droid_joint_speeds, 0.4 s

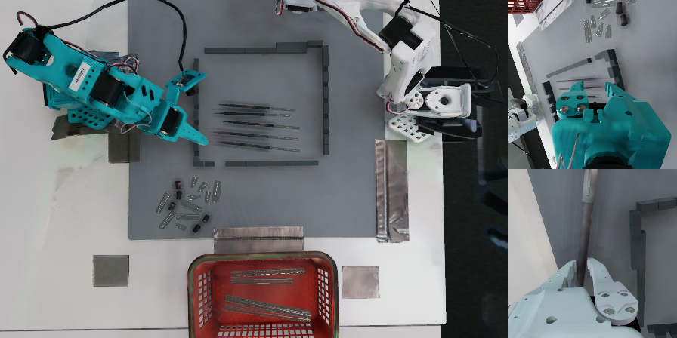R joints 43 14 0 74 127, 137 -54 43, 3 3 -100, -100 9 -3, 9. L joints 32 -91 83 58 7, -67 84 61, -28 -57 -77, 23 74 -63, 25. Camera -117 -19 865, 1 2 -100, 5 -100 -2

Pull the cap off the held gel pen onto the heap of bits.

[-0.24, -0.26, 0.11, 0.01, -0.93, 1.00, 0.00, 0.00, 0.00, 0.00, 0.00, 0.78]
